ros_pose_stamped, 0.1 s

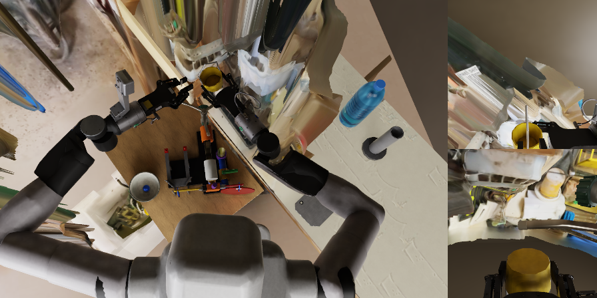R 542 39 282, 79 61 -9, -61 78 -15, 60. L 498 113 350, 60 -79 -10, -79 -61 10, 22. Camera 46 10 1223, 30 -1 -95, 3 -100 1
right_pose: {position: {x: 0.5424, y: 0.0391, z: 0.2817}, orientation: {x: -0.290, y: 0.680, z: 0.168, w: 0.652}}
right_gripper: {position: 0.0604}
left_pose: {position: {x: 0.4979, y: 0.1129, z: 0.3497}, orientation: {x: 0.681, y: -0.296, z: 0.583, w: 0.329}}
left_gripper: {position: 0.0224}

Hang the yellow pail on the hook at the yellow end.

right_pose: {position: {x: 0.5427, y: 0.0389, z: 0.2833}, orientation: {x: -0.290, y: 0.680, z: 0.168, w: 0.653}}
right_gripper: {position: 0.0192}
left_pose: {position: {x: 0.5020, y: 0.1088, z: 0.3493}, orientation: {x: 0.680, y: -0.297, z: 0.583, w: 0.329}}
left_gripper: {position: 0.0219}
